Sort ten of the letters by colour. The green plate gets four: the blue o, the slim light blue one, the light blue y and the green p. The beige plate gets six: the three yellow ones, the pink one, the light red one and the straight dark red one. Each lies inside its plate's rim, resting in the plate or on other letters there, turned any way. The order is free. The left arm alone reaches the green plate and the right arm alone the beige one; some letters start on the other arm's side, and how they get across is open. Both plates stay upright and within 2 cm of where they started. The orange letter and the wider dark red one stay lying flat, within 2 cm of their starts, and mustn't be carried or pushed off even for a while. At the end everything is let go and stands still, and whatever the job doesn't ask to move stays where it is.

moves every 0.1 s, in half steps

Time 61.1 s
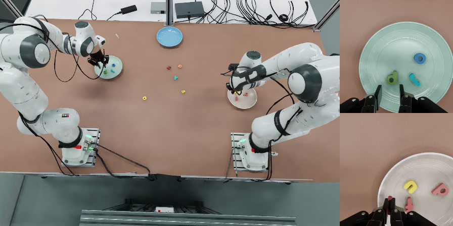C567 R616783404501600497600499498008e630627335 L393780450500600498598501520033e373635365

R648484462508528502493
R634492468504526502493
R600508488504518502493
R570522504504512500493
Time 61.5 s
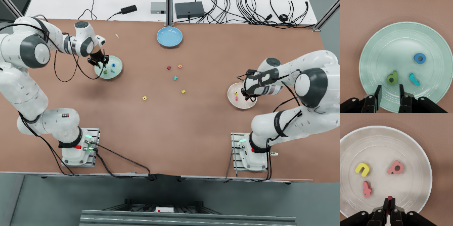C567 R636785394499600495598500483008e634626328 L393780450500600498598501520033e373635365

R538532522506504500493
R516542534506498498493
R506544540506496498493
R504542542504494498493
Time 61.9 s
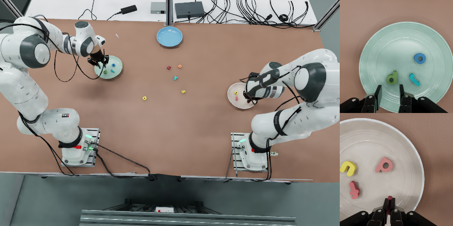C567 R639789392499600495598500480008e635626332 L393780450500600498598501520033e373635365

R504530544504494498493
R504518548506494498493
R504508552506494498493
R504502554508494498493
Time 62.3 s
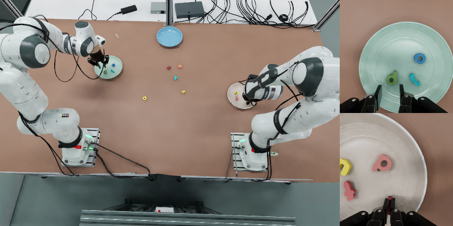C567 R639792391499600494598500480008e635627337 L393780450500600498598501520033e373635365

R504500554508494498493
R504500554506494498493
R504502546504496498493
R502504532
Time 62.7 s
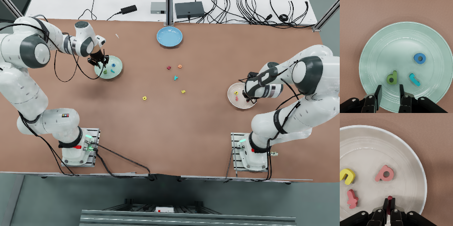C567 R639791396500600497598499482008e635628339 L393780450500600498598501520033e373635365

R500506518
R498504506
R496502498
R496498496
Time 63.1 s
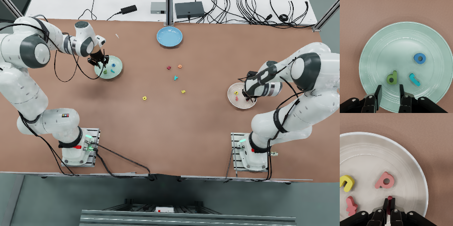C567 R639793398500600496598499482008e636628342 L393780450500600498598501520033e373635365

R498494496
R500494496
R500494496
R500494496
R500494496
R500494496
R500494496
R500494496
R500494496
R500494496
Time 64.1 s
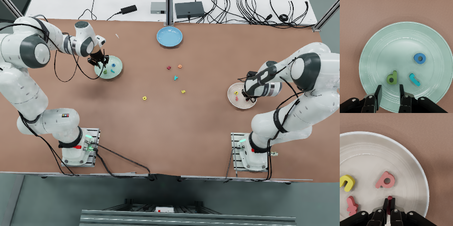C567 R639793398500600496598499482008e635628342 L393780450500600498598501520033e373635365

R500494498
R500496498
hold
hold
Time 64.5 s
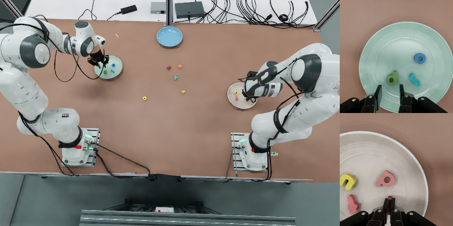C567 R639792397500600497598499482008e635628341 L393780450500600498598501520033e373635365

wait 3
R500506500
R500512500
R500514500
R500518500
R500518502500500500514
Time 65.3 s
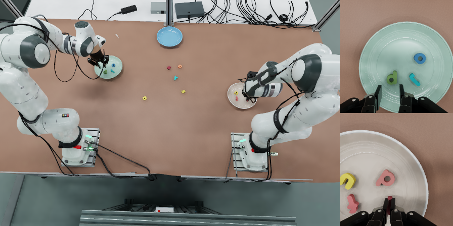C567 R639792397500600497598499482008e635628340 L393780450500600498598501520033e373635365

R500518502500500502510
R500496502500500502510
R500476502
R486450504500504500500
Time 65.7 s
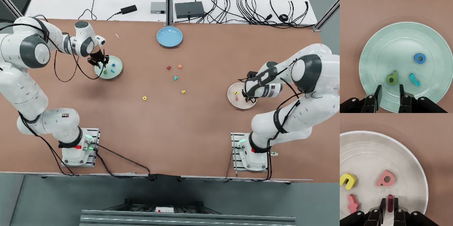C567 R639791397501600498598499482018e635628339 L393780450500600498598501520033e373635365

R470424506500508500500
R424420512504522500500
R384426516508532500500
R334450518508542502540
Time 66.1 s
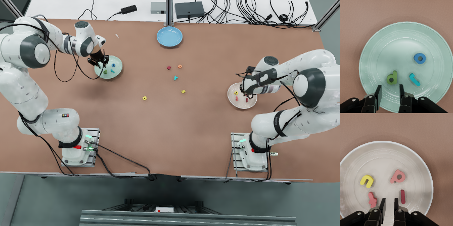C567 R633783400502600500597498474018e632626328 L393780450500600498598501520033e373635365

R302474516506548504540
R286492516500554506540
R280500522496556506537
R274504530492556508524
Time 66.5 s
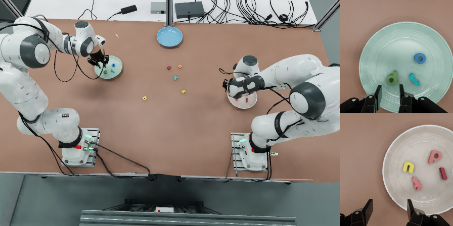C567 R603777402504600506585500447065e626626324 L393780450500600498598501520033e373635365

R266512534490556510510
R262520534488556510500
R262526534486556512500
R260532532484556512500
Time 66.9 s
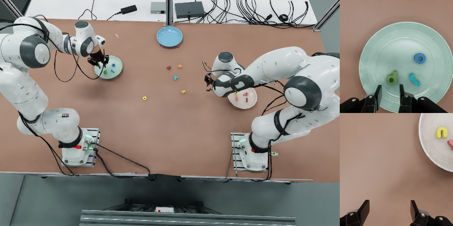C567 R573775406503600508566504425071e622628335 L393780450500600498598501520033e373635365

R260536532484556510500
R276546528484552508500
R292558526484548508500
R340580520484538504500
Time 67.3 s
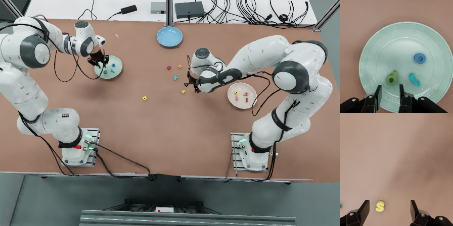C567 R543777410500600505544505410071e616634352 L393780450500600499598501520033e373635365

R382598518486528502500
R428606512488516500500
R456608508490508498500
R470594504492504500500
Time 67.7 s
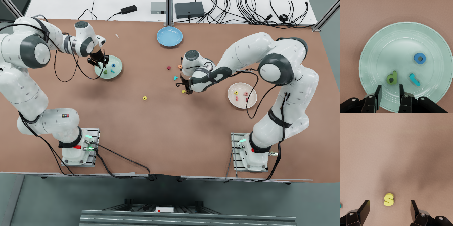C567 R534787412500600502536502407071e610642363 L393780450500600499598501520033e373635365

R474580502494502502500
R474560500
R476544500
R476536498
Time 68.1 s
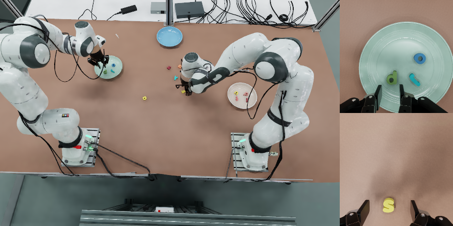C567 R534791412500600501535501406071e608645366 L393780450500600499598501520033e373635365

R476532498
R476532498
R478532498
R480532498
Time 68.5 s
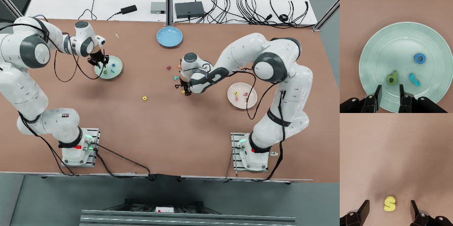C567 R533792412500600501535501406071e607646367 L393780450500600499598501520033e373635365

R484528496
R492520498
R496510500
hold
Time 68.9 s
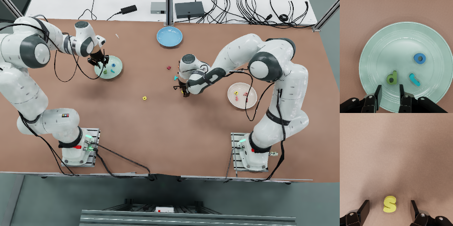C567 R531797412499600499535500406071e605648370 L393780450500600499598501520033e373635365

R504492500
R504490498
R506490498
R506490496
R506490496
R506490496
R506490496
R506492496
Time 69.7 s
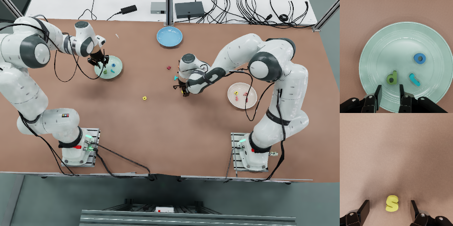C567 R530796413499600500535500406071e605648370 L393780450500600499598501520033e373635365

R506496494
R508498492
R506500492
R504500494
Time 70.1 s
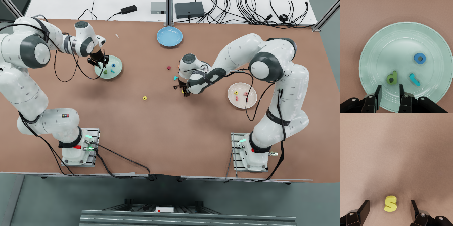C567 R531796412499600500535500406071e605648369 L393780450500600499598501520033e373635365

hold
hold
hold
hold
R500502502500500500460 L514500498500502500536
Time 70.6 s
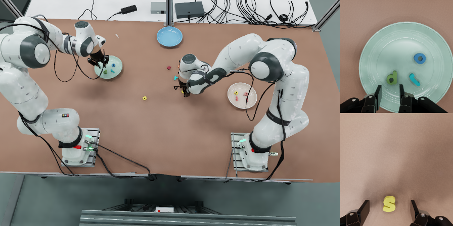C567 R531795412499600500535500406070e605648369 L393780450500600499598501520033e373635365

R500506502500500500460 L530500498500502500536
R500506502500500500460 L570500494500506500536
R500506502500500500460 L608500492500508500523
R500506502500500500466 L648500490500510500510
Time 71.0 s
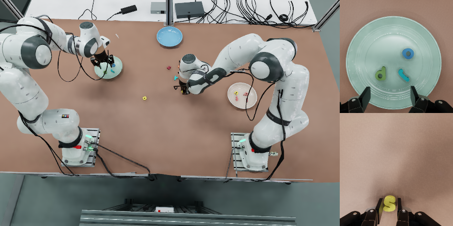C567 R531795412499600500535500406024e606647369 L402779448500600499598500517069e375636365

R500506500500500500474 L672500490500512500500
R500508500498500500481 L684502496500512500500
R500506502500500500481 L686506500500514502500
R498496502500500500481 L684512502498514502500
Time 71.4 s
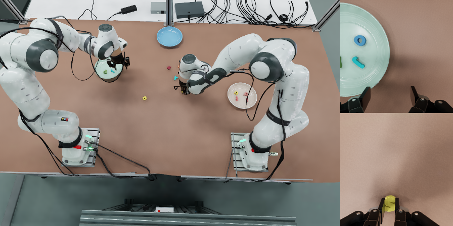C567 R531795411499600500535500406020e606647368 L430778445501600501599499511069e383637366

R498484502 L684514504496514502500
R514452500 L684516506496514502500
R528420498 L686516508496512504500
R572404488498502498490 L686518508496512504500
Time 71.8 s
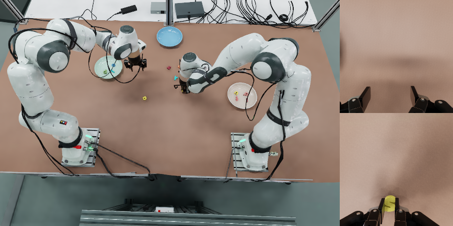C567 R532791412499600500535500406020e608645366 L457777442501600501600499503069e391642371

R612402478500504498490 L688518508496512504500
R660422468500506498490 L690518508496512502500
R690444458502506498490 L690518508498512502500
R704464454504506498490 L690520510498512504500
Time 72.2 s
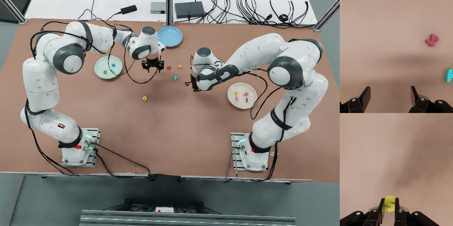C567 R552782409500600497531498405020e617635354 L485777439501600500600499496069e403651376

R702476456506506500490 L690524510498512504500
R698482458506506500490 L678536512498512504500
R694484462506506500490 L664548516498510504500
R692482466508508500490 L622568522498506504500
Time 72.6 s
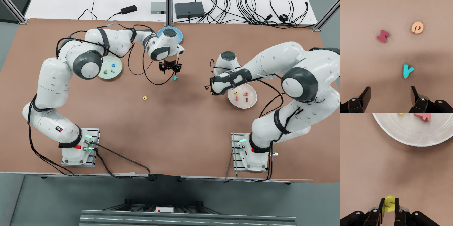C567 R582782402500600496528496404020e624628338 L511779436501600499599498489069e416665379

R690482470508508500490 L588582526
R688482470506506500490 L546590530
R688484470504506500490 L520588530
R672492474500506500490 L504572528
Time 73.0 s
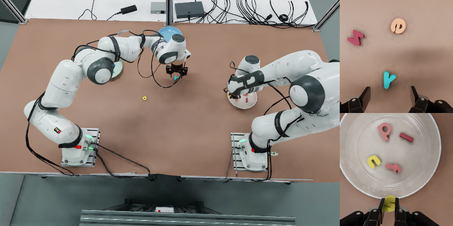C567 R611782396501600495523495403020e628626327 L520789437501600498599499488069e423678381

R656500476494506500490 L500558524
R614518484494502500490 L500536522
R582532492494500500490 L502524520
R544542500 L502516518
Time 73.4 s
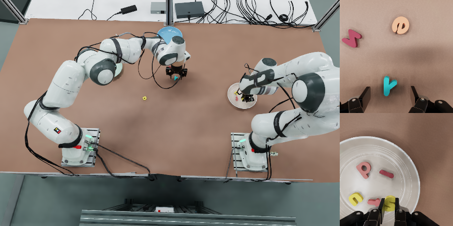C567 R629784392500600492519493402020e631626326 L519793437501600497599499488069e424681382

R520552508 L502514518
R508552512 L500516518
R504550512 L500516518
R502536514 L500516514
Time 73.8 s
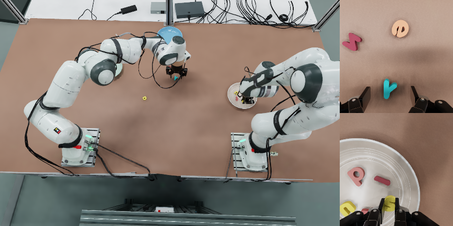C567 R630790391500600492520492402020e632627333 L520794439500600499599499488069e425682382

R502522518 L500514508
R502512522 L500508502
R502506524
R502504526 L498496500
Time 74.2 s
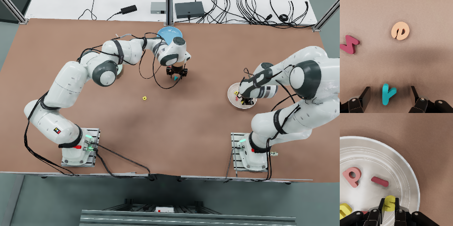C567 R630792390500600491520491402020e632627336 L520796440500600499599500489069e425684382

R502504524 L498494500
R502506522 L498494498
R500506514 L498498498
R500506506 L498498496
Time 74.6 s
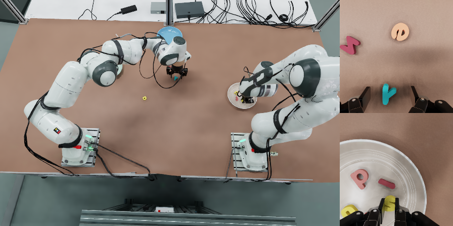C567 R631792393500600492521492403020e633627338 L520796440500600499599500489069e425685382

R500504502 L496498496
L496498498
L496498498
R500496498 L496498498
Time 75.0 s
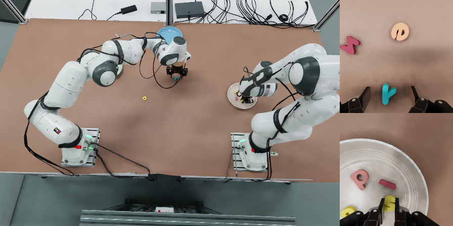C567 R631793394500600491521492403020e633628340 L520796440500600499599500489069e426685382

R500496498 L496498498
R500496498 L496498498
R500496498 L496498498
R500496498 L496498498
R500496498 L496498498
R500496498 L496498498
R500496498 L496498498
R500496498 L496500498
R500496498
R500496498
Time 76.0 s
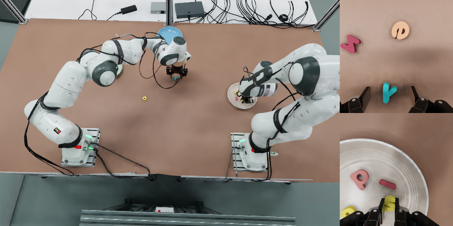C567 R631793394500600491521492403020e633628340 L520795440499600499599501488069e425684382

R500496498
R500496498
R500496498
R500496498
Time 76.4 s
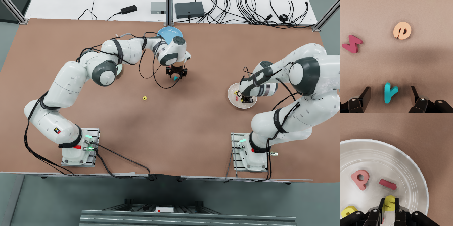C567 R631792394500600492521492403020e633628340 L519795440499600499599501489069e425684382

R500498496 L504500500
R500498496 L504500500
L504500500
L504500500
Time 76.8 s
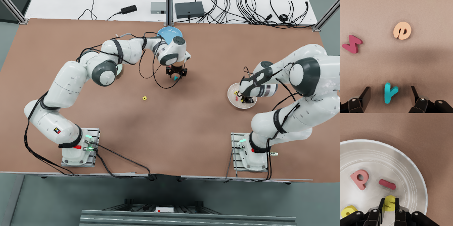C567 R631792394500600492521492403020e633628339 L519795440499600499599501489069e425684382

L504500500
hold
hold
R498506500 L502500498500500500460
R498512500 L502500498500500500460
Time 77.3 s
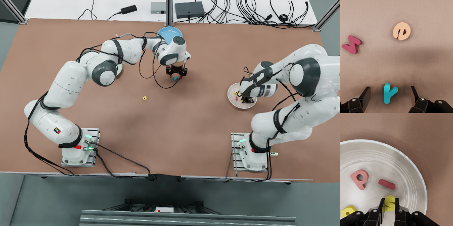C567 R631792393500600492521492403020e633628339 L519795440499600499599500489061e425684382

R498514500 L502500498500500500460
R498516500 L502500498500500500460
R498516502500500500514 L502500498500500500463
R498516502500500500510 L502500498500500500471
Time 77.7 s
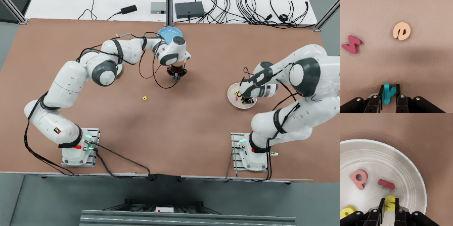C567 R631792393501600492521492403020e633628339 L519795440499600499599500489022e425684382

R498496502498500502510 L502500498500500500478
R498474502 L502500500500500500478
R484448504500496502500 L500490500500500500478
R468424504500490502500 L500480500
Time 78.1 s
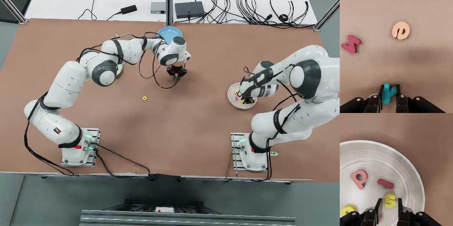C567 R631790393501600492521492403030e632627335 L520795440500600499599500488022e425683382

R422420508504476502500 L486450504
R380426508508464504500 L470424506
R336450506512450506540 L424416512
R310474502512440508540 L382418514
